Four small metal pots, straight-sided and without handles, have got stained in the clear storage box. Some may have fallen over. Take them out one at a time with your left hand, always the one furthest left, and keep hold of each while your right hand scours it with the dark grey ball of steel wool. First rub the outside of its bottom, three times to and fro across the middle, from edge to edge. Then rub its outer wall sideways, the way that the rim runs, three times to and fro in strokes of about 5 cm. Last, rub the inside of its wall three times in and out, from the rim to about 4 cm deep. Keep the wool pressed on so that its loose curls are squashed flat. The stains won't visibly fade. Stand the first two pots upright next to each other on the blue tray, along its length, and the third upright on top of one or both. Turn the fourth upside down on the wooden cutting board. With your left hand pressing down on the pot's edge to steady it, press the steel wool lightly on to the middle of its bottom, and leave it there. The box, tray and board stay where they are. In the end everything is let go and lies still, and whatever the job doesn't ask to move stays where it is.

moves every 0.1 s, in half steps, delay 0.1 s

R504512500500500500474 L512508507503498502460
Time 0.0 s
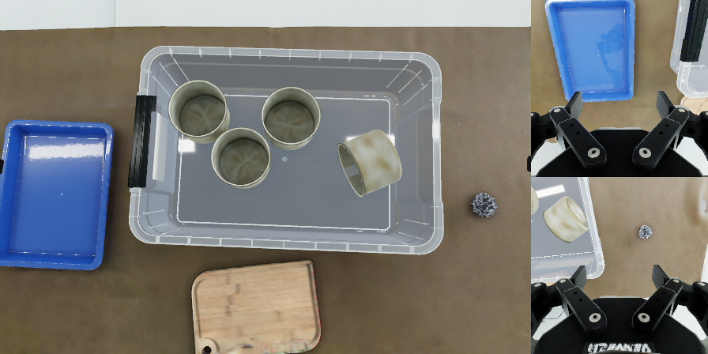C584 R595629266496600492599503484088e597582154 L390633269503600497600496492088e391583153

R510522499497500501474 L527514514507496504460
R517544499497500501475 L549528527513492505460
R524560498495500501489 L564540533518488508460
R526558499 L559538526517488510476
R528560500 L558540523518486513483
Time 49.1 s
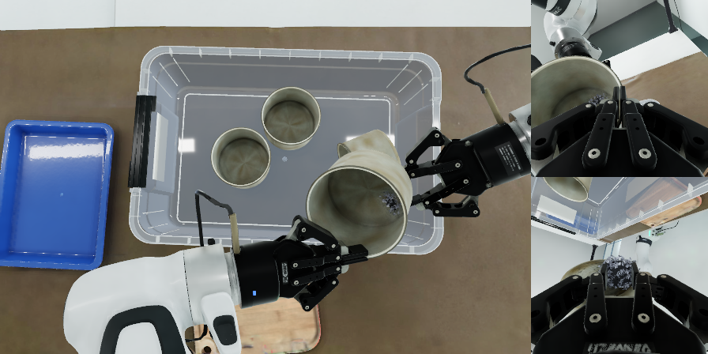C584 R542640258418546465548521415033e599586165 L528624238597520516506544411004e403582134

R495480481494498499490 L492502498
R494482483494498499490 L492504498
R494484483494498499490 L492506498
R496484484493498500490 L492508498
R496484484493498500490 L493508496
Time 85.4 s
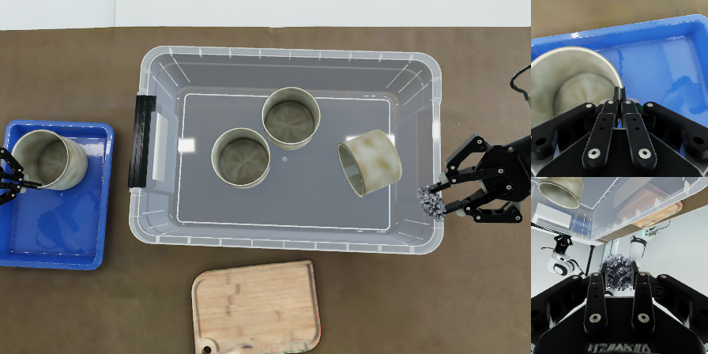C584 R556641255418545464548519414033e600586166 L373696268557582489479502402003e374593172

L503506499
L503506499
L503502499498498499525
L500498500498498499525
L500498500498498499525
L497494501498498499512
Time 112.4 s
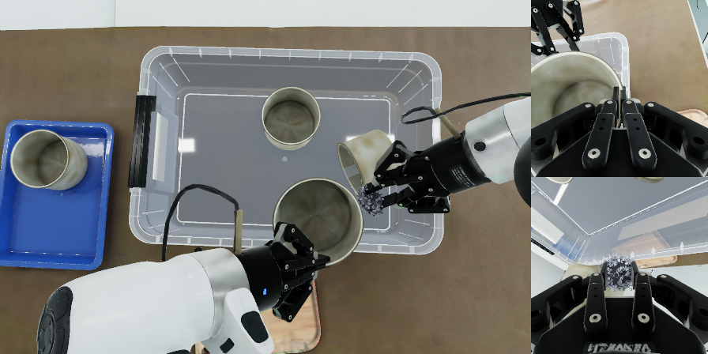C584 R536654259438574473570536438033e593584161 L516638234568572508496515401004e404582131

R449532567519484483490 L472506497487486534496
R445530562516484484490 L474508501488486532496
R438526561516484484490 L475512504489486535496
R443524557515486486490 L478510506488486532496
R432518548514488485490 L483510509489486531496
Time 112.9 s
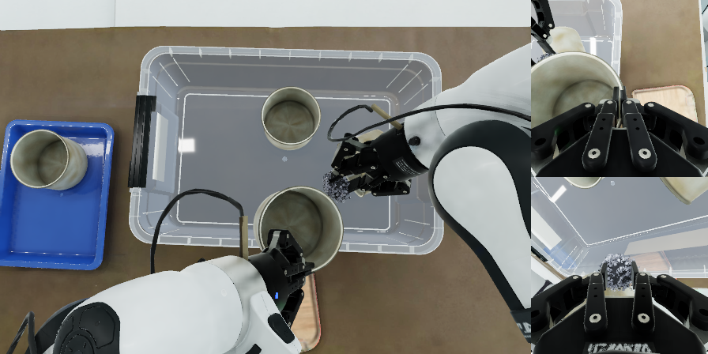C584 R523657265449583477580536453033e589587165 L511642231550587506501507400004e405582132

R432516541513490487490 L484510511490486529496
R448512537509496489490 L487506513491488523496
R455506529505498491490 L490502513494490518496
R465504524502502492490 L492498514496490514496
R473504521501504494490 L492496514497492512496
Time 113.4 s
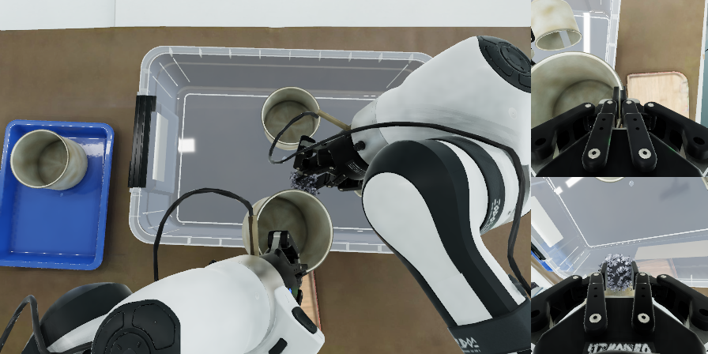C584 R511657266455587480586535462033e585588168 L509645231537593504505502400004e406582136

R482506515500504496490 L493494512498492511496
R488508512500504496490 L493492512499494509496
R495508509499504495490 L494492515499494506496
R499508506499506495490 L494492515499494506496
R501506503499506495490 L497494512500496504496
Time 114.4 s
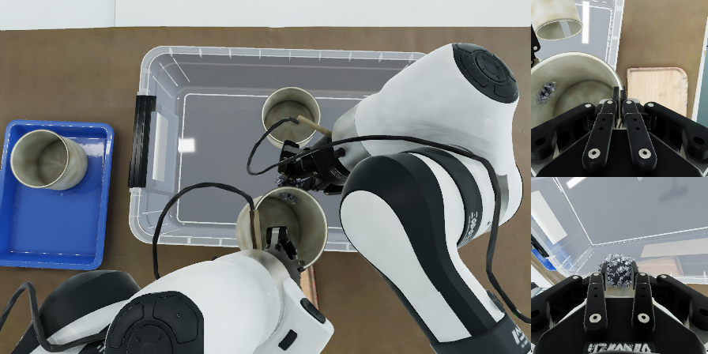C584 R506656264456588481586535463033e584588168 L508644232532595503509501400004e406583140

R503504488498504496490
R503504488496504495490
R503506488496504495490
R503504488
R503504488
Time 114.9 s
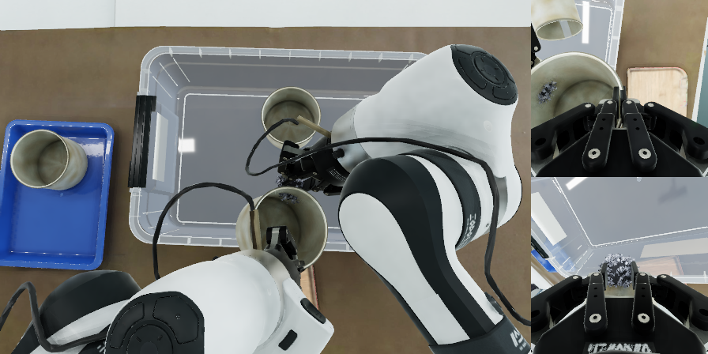C584 R506656264456588481586535462033e584588167 L508644232532595503509501400004e406583140

R503504490
R503504490
R475492495
R447480499
R424470504
R449480500 L501500505
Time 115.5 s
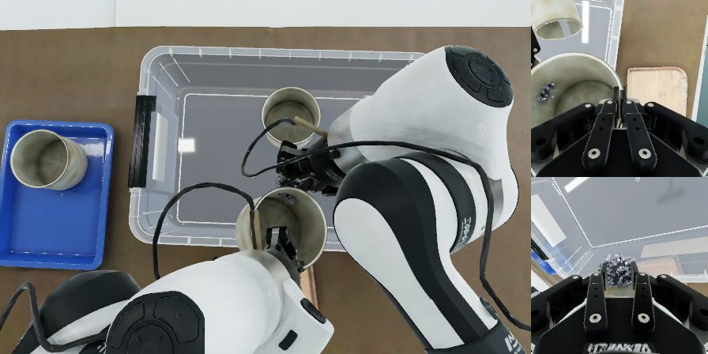C584 R505655264458589483586533461033e583588167 L507645232532595503509500400004e406583140

R480498495494498503490 L503500506
R518516481492498505490 L504500509
R546526469492498505490 L504500509
R545524471492498505490 L504500509
R557520459494498506490 L502500508
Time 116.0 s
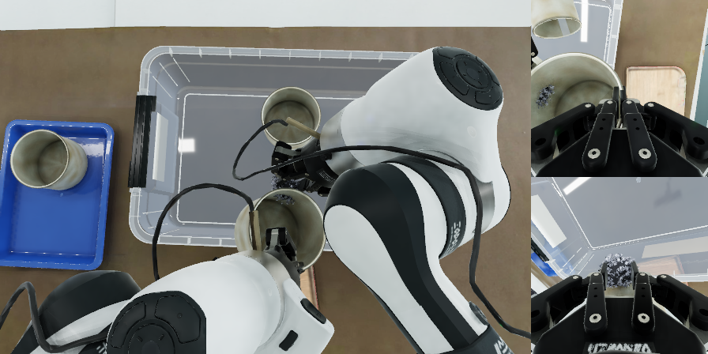C584 R506657263459590482587531461033e584588166 L507644231531595503509500400004e406583140

R561518448497500505490 L503500506
R550512451497500505490 L501500505
R510498478498500508490 L499502506
R471482513499500509490 L498502499
R437470535499500509490 L499504497
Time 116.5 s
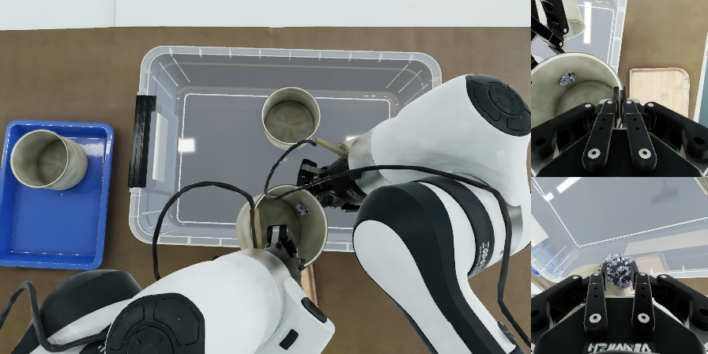C584 R514660258461590481587530460033e586585161 L508644233532595504509502400004e406583140

R415464542498498508490 L499504497
R391458543498498508490 L501504494
R374454537496498507490 L507504488
R414470516493498508490 L513504482
R454486499492498509490 L519502479
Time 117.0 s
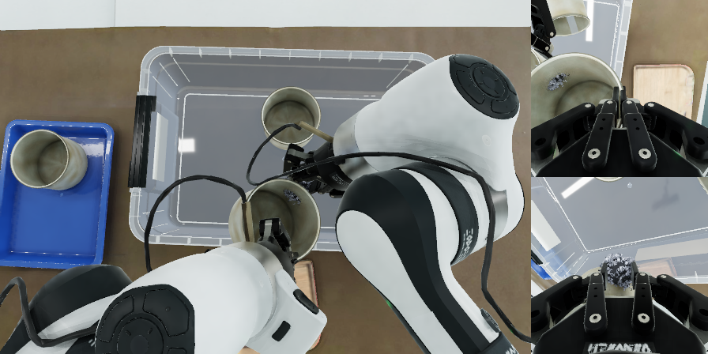C584 R508657264461591485587531461033e584587165 L505644235531595505510502401005e405583141

R493496477491498511490 L523502477498504496495
R519504465491498511490 L522502478498504496495
R538510448492498509490 L521502480
R554514437493498508490 L517502482
R523500465496498507490 L514502488
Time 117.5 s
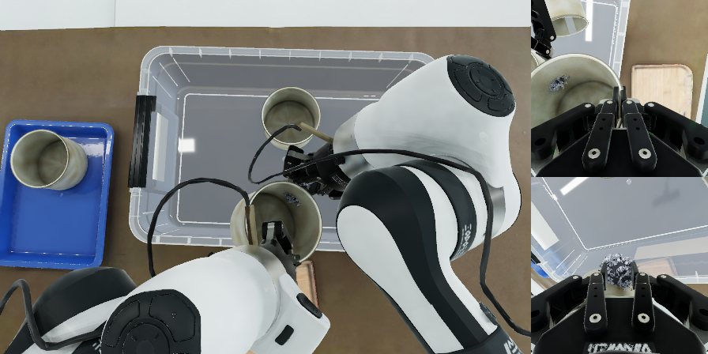C584 R510659261460590482587530461033e585587165 L506644234531595505509503400005e406583140

R486484501498500508490 L510502487
R447472527499500509490 L508502491
R421466539498500508490 L503502495
R397458541497500510490 L504502493
R376454536495498509490 L505502491
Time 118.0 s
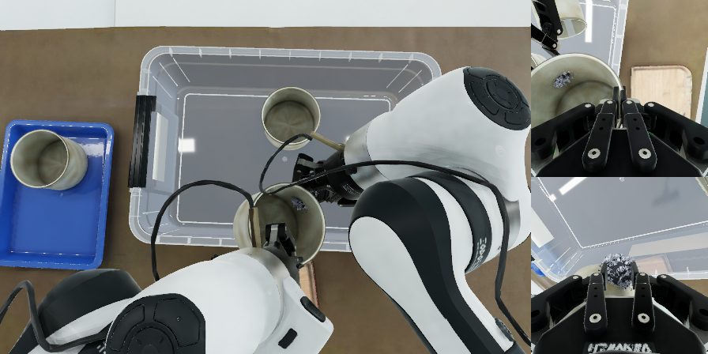C584 R511658261460590483587531461033e585586163 L507644233531595505509503400005e406583140

R413472518495498509490 L509502489
R453486500492498509490 L513502487
R495500476490498508490 L513500489
R533512468490498508490 L506500497
R554518453491498507490
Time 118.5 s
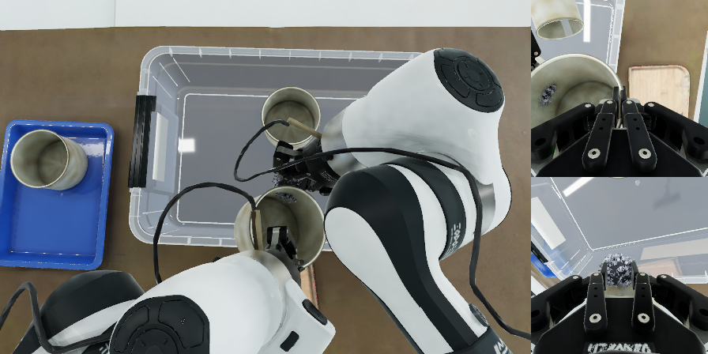C584 R505656264460590484587532461033e583588167 L507645232531595504508502400005e406583140

R571522439494498506490
R533504464496500507490 L497498505
R491488492496500507490 L493498508
R448472521498500508490 L492500505
R421466535498500508490 L495500501
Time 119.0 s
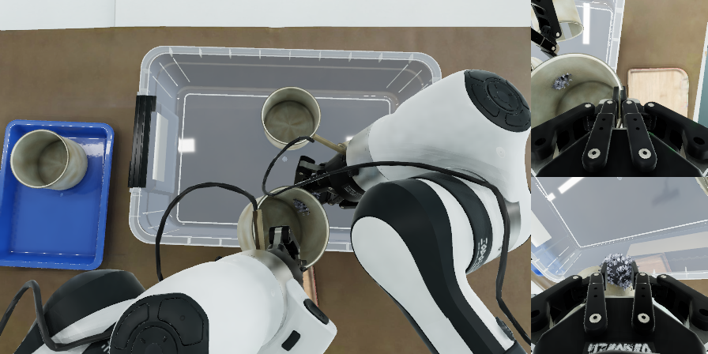C584 R512659259460590482587531461033e586586163 L508644232532595504508501400005e406583141

R397460537498500508490
R377454532496498507490 L500500496
R385458525496496507490 L501502487500506500495
R398460516497492510490 L501502479499512502495
R421460512500484507490 L489502475501522503495
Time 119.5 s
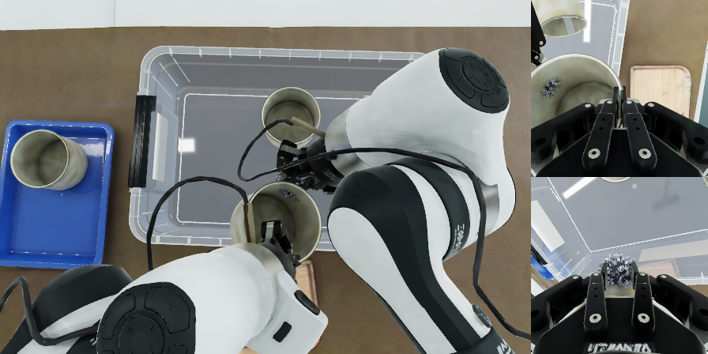C584 R502655266460590485587533462033e583588167 L507645233532595503508501400005e405583141

R450466514503478502490 L469502477499530506495
R480462514511470497490 L445502475498540508495
R507460520517464494490 L425500470496546511495
R527460509520460493490 L415496466493548512495
R537458496521458492490 L411490462493550512495
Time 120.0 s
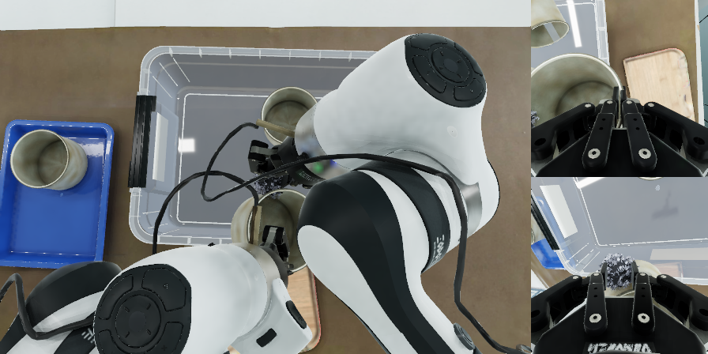C584 R497646266462592488592535480033e581589168 L500647230528596495482500402005e405582141

R542458472522458490490 L413484458491550511495
R546454450523460488490 L416480453489550510495
R541460431523462488490 L422480451490548508495
R539470418523462488490 L427480450489548507495
R532484433518472490490 L443480455490536506495
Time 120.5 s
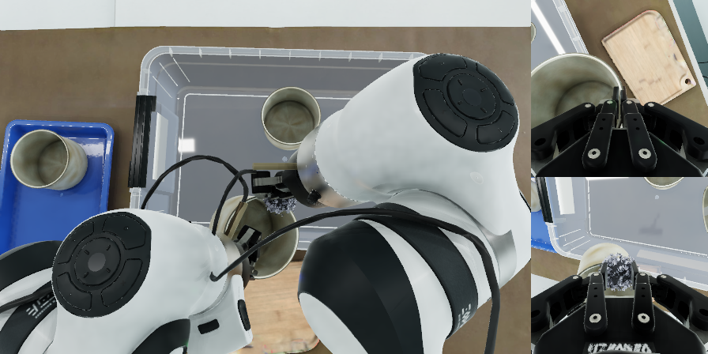C584 R501638258469595491595531507033e582586161 L488647228521596484453495412005e404582142

R523492434518474490490 L445480456490534506495
R513498435518472490490 L446480459490536506495
R506500446518474492490 L447482460490534506495
R494502443518474492490 L445482463488534505495
R485502442518474492490 L444482465488534505495
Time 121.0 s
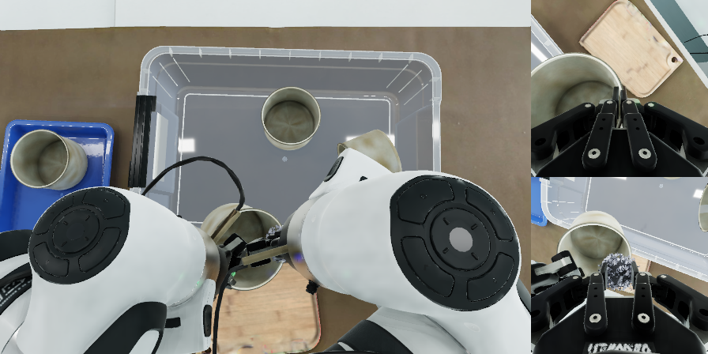C584 R501635241476597495593524527033e585581147 L480647225517595475434492426005e403582142

R480504444518474492490 L447484468488534505495
R469506447518472492490 L447484471487534506495
R462510450517472491490 L446486473485536505495
R458512457517474491490 L447488476485536505496
R472508481513482494490 L458488480489526507495
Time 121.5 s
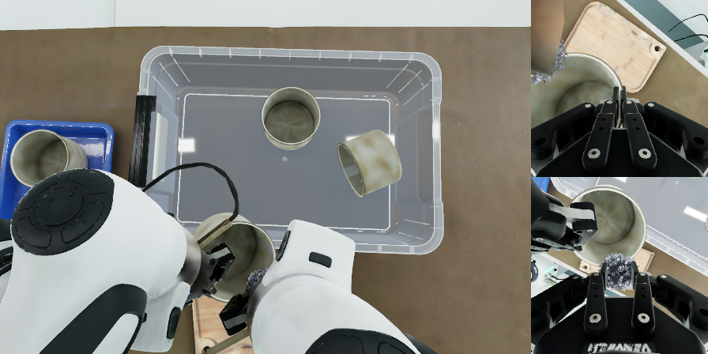C584 R493636226483598500588515544033e587580138 L473647222513593467419491442005e402582144

R474510494512484495490 L462488482489522507495
R476512502509486496490 L463488480489520507495
R475512504508488498490 L460486481490520506495
R474512505508488498490 L462486482491520507495
R475510511507490500490 L464484483491516507496
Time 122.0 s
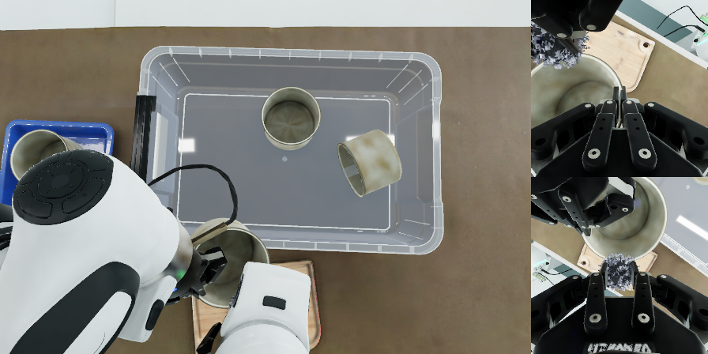C584 R487638219486599504584509553033e586580136 L469647222510592461412490454005e402583146

R478510517504492500490 L467484481492514509495
R481510521504494500490 L469484482492512509496
R481512524 L471484483492512509496
R479512524 L471486483492512509496
R477514523 L468486483490512508496
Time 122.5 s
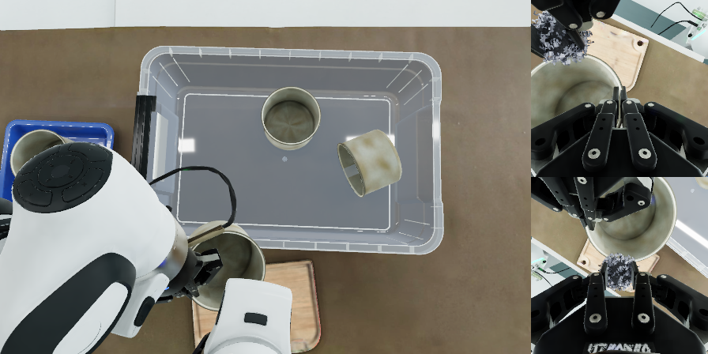C584 R485640216487599506582507557033e586580136 L467647222508591459408491461005e401583148

R478512526 L471484483493512508496
R481510528 L472484484493508508496
R482508531 L475484483495506509496
R483506532 L477482484494504510496
R486504531 L478482482494504510496
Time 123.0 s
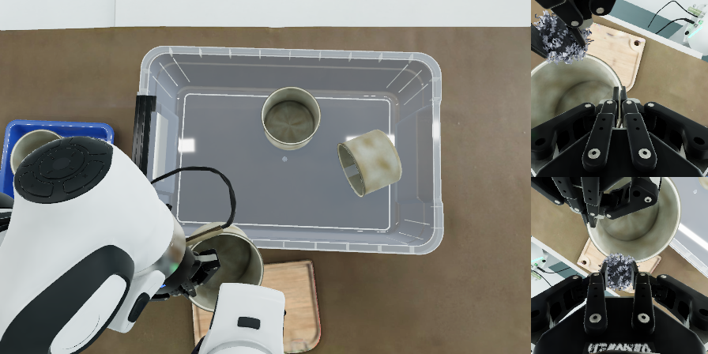C584 R483641215488599506581507558033e585580136 L466648222507590458407491465005e401583149

R486504531 L478482482496502511496
R486504531 L483486485497502510496
R486504527 L490490489497500505496
R490500522 L495496492
R493494517 L498500496
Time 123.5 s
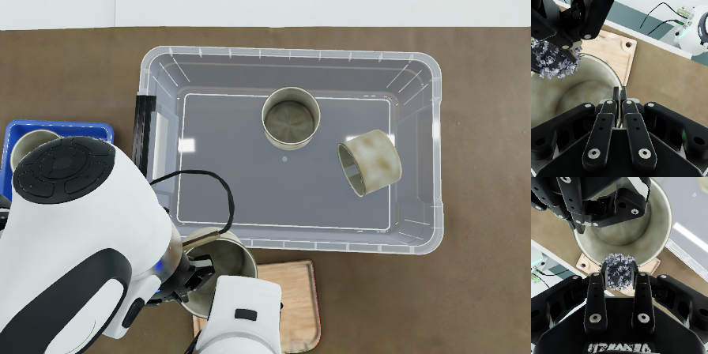C584 R482643218487599507581507558033e585580138 L463645220503590456406487468005e401583149

R497492510
R501494503
R503496495
R505498491
R505500491
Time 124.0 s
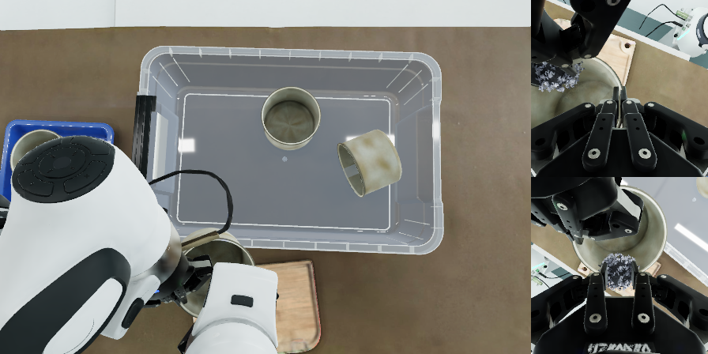C584 R481642220486599507582508557033e583581140 L463645219503589455407486467005e401583149

R507500492
R506498494
R506498497
R505498499
R505498499
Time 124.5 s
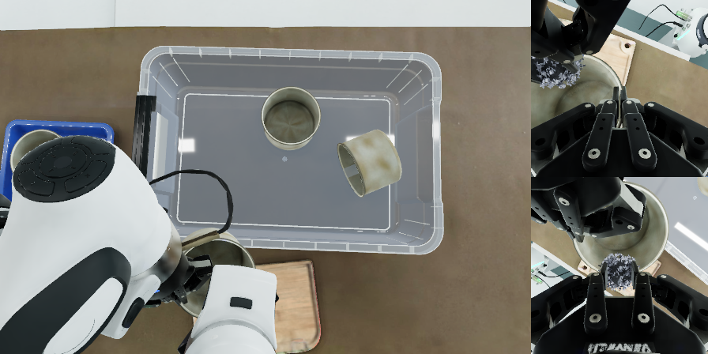C584 R481642220487599506582508557033e583581140 L463645220503589455407486467005e401583149

R504498498
R504498498
R504498498
R504498498
R504498498
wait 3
R503504499
R503504499
R492526509501498505490
R482548522502496513490
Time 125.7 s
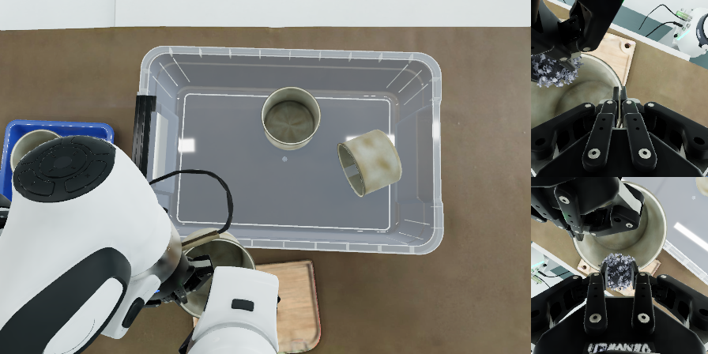C584 R482642219487599506582507557033e584581140 L463645220503589455407486467005e401583149

R477556523502496513490
R477558519499496509490
R480540507498496508490
R482522499498496508490
R489516487498494508490
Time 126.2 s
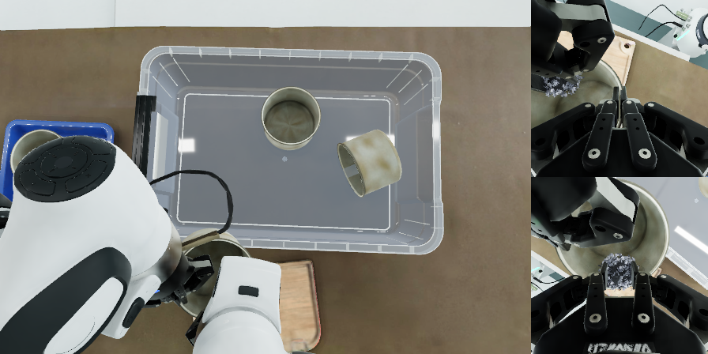C584 R481650222485598508582508557033e584581140 L463646219503589455407486467005e401583149

R498516476496494507490
R494528478497496505490
R493536484497496505490
R494534487497496505490 L500496504
R492536490495498504490 L498496503
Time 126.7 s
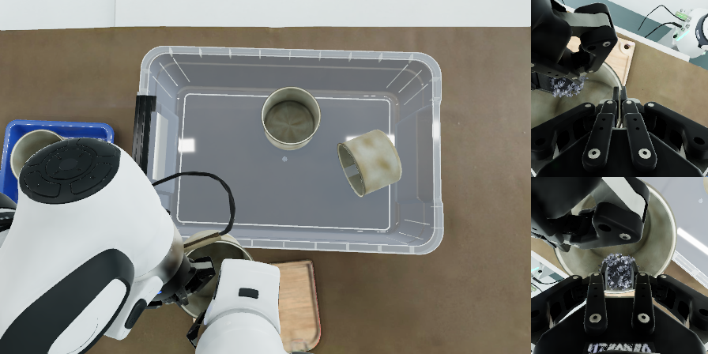C584 R480653221483598509581509558033e584581139 L463646219502589455407486467005e401583149

R491538492495498504490 L497496505
R491538492495496501490 L498496503
R491538492495496501490 L498496503
R489540491493496500490 L498496503
R488542493493496500490 L498496503
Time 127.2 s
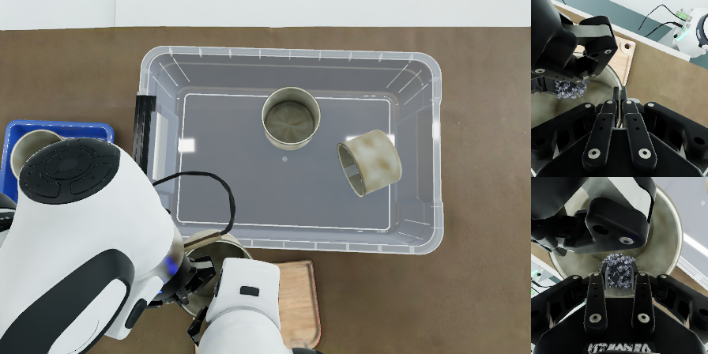C584 R480655222482598510581509558033e584581139 L463646219503589455407486467005e401583149

R487546495493496500490 L496496502
R487546495493496500490 L496496502
R488542493493496500490 L496496502
R490536494493496500490 L496496502
R491534492494496499490 L496496502
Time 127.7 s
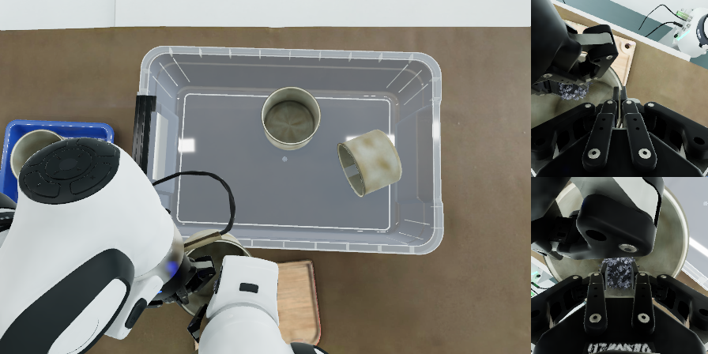C584 R479657222481598510581509558033e584581140 L463646219503589455407486467005e401583149

R491534492494496499490 L497496501
R491534492492496498490 L499496502
R492534490492496498490 L499496502
R492534490492496498490 L499496502
R492534490492496498490 L499496502
R498504487492496498490 L499496502
R506476482492496498490 L499496502
R509464480492496498490 L499496502
R512456479494496499490 L500496500
R511454481493498500490 L500498496
R510454483495498501490 L501500494
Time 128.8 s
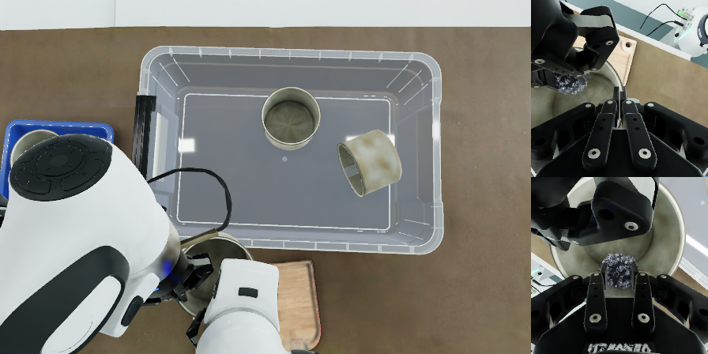C584 R480652221483598510581509558033e584580139 L463645220504590456407487466004e401583149

R501482491492498502490 L500502493
R492510498492496502490 L499502495
R488538497492496502490 L499502495
R486556496492496502490 L499502495
R481570500492496502490 L499502495
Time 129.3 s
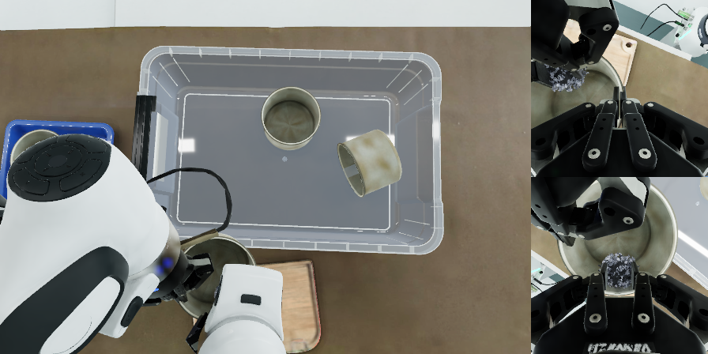C584 R481650221483598510581508558033e585580138 L463645220504590456407487466004e401583149

R477576503492496502490 L499502495
R483544497493496500490 L499502495
R492514490493496500490
R498492487495496501490 L500496500
R503476483495496501490 L500496500
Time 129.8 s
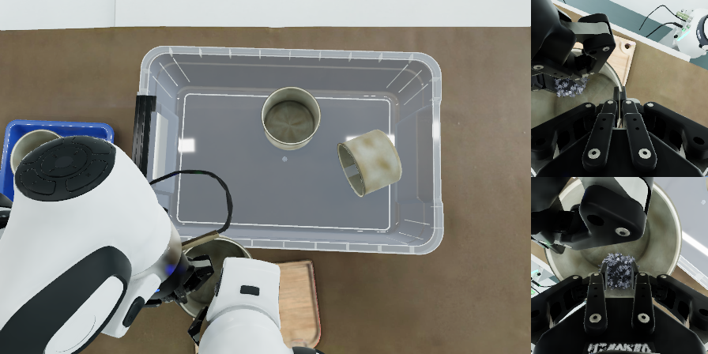C584 R480655222482598510581509558033e584580139 L463646219503589455407486466004e401583149

R506460482495496501490 L502496501
R507446483495496501490
R499470490495496501490
R492500498492496502490
R488532500492496502490
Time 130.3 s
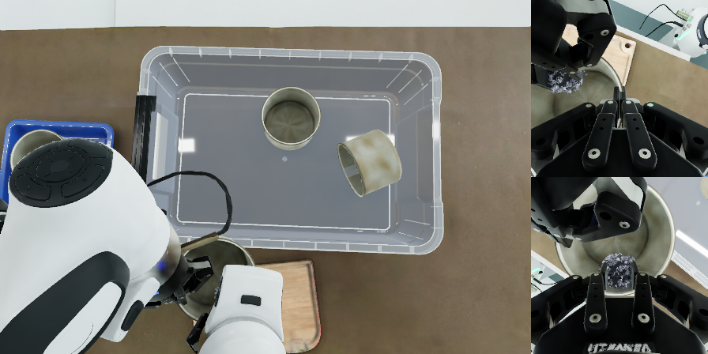C584 R481650221483598510581508558033e585580138 L463645219503590456407487466004e401583148

R486552501492496502490
R480566502492496502490
R475574506492496502490
R481548500494496503490
R489524496495496501490
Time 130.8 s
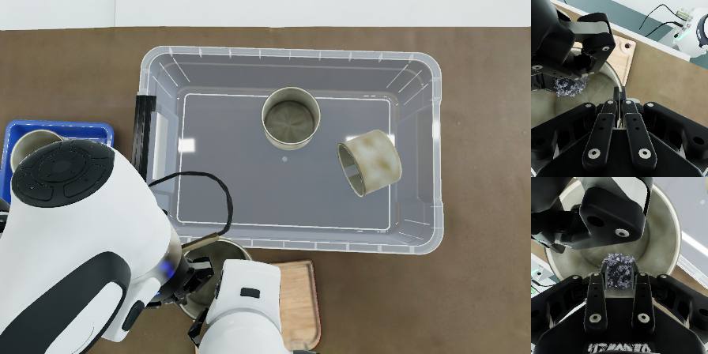C584 R480655221482598510581509558033e584580139 L463646219503590456407486466004e401583148

R495508492495496501490 L502496504
R499494490495496501490 L501496503
R501482487495496501490 L501496503
R505470484495496501490 L501496503
R504474486495496501490
R503480488495496501490
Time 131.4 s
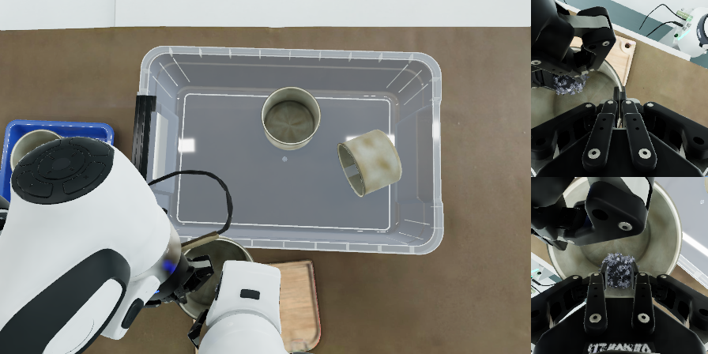C584 R480653221483598510581508558033e584580138 L463645220503590456407487467004e401583148

R502490489492498502490
R502494489492498502490 L499504497
R501496491492498502490 L499504497
R501496491493496500490 L499504497
R501496491495496501490 L500504500
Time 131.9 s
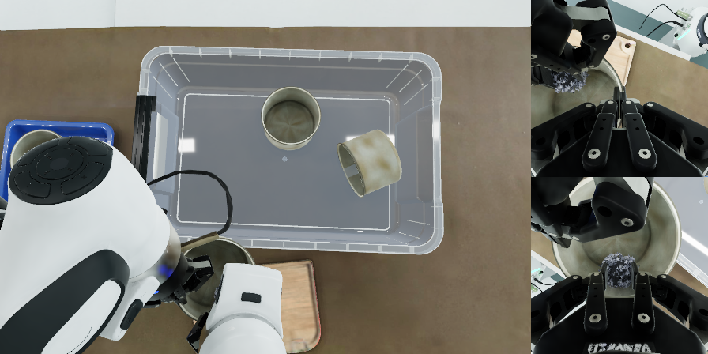C584 R480652220482598509581510558033e585580138 L463645219503590456407487467003e401583148

R501498494 L500504500
R500500496 L500504500
L499504502
hold
hold
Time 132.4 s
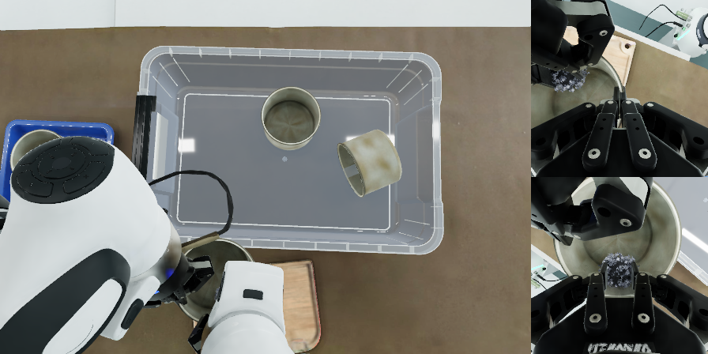C584 R481651220481598507580511559033e585580138 L463645219503589455407487467003e401583149

hold
hold
hold
R501492498498500496490
R503482499494500494490
R504474500491500492490
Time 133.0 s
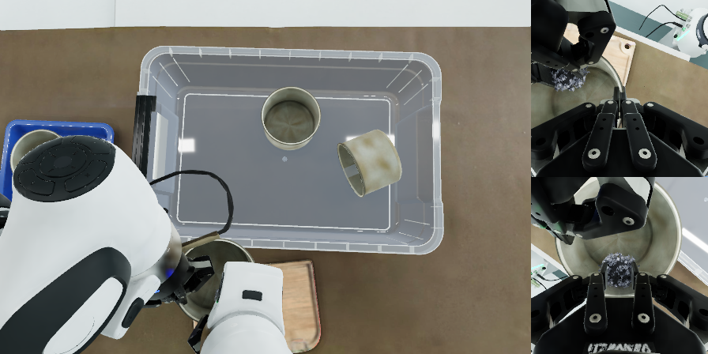C584 R481651219482598506580511559033e585580138 L463645219503589455407487467003e401583149

R502472504489500491490
R500476507490500494490
R497480512493500496490 L495502504
R494502510 L494502506
R493520508 L492502505
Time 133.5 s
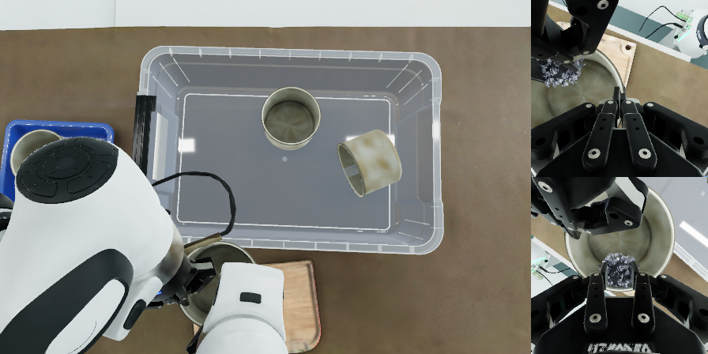C584 R482645218485599503580511559033e584580139 L464645219503589455406487467003e401583149

R491536507 L492502505
R491546504 L494502506
R490554506 L494500506
R489560507 L494500506
R485562510 L494498506
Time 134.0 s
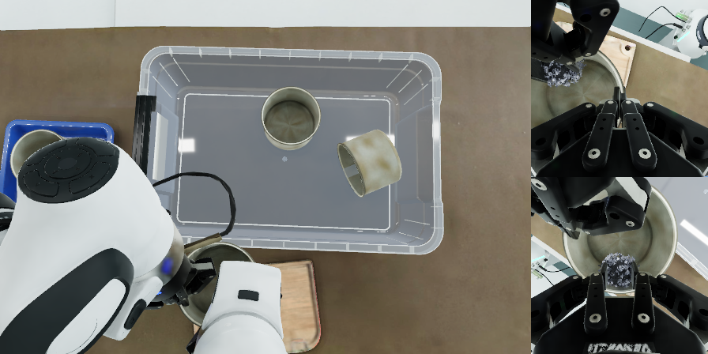C584 R482648218486599501580511559033e584581140 L464646219503589454406487467003e401583149

R483560513 L494498506
R485538514 L494498506
R485518517 L496498507
R488504516 L498496508
R491492515 L498494508
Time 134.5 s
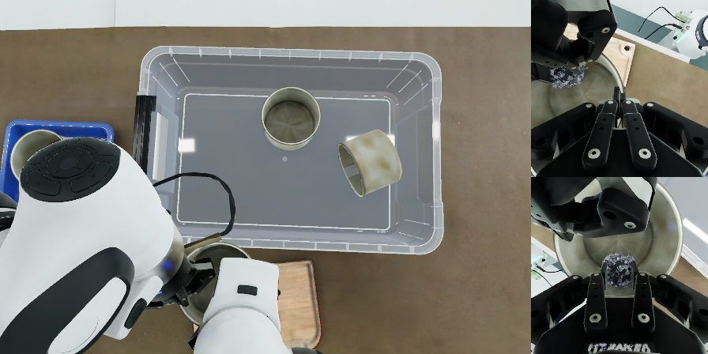C584 R482651218486599501580511559033e583581140 L463646218503589454406486467003e401583149

R494482515 L498494508
R496472514 L496496507
R499468513 L497498505
R500466512 L496502502
R499488509 L497502501
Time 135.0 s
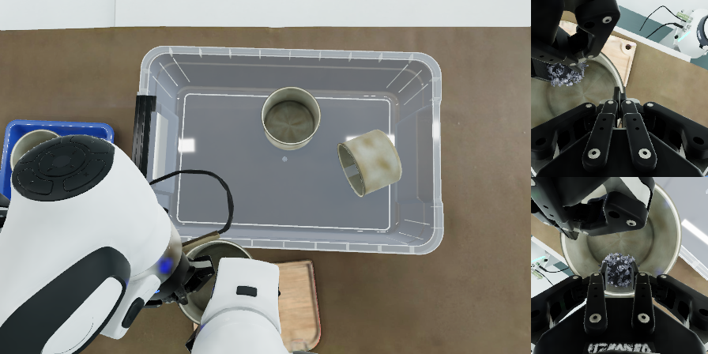C584 R482647218485599501580511559033e583581140 L463645219504589455407487467003e401583149

R499508506 L497504501
R498528503 L497504501
R496538502 L497504501
R495548501 L497504501
R492556502 L497504501
